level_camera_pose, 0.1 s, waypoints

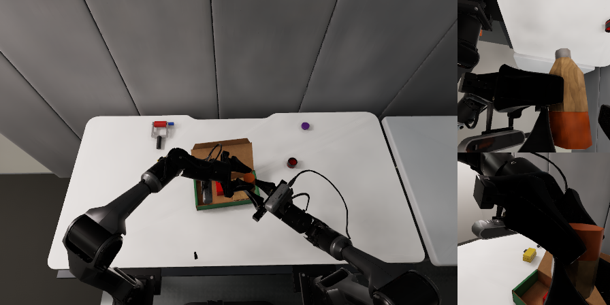R 70 750 307, -77 5 64, 64 4 77, 32. L 62 727 320, 88 48 -1, -8 18 98, 50. Camera 1025, 1 87 49, 100 -1 0
R518687327423505564564504577032 L515682330588548499492518598050

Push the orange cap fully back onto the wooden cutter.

R518688327424506564564505576019 L510677330587549503498496600054
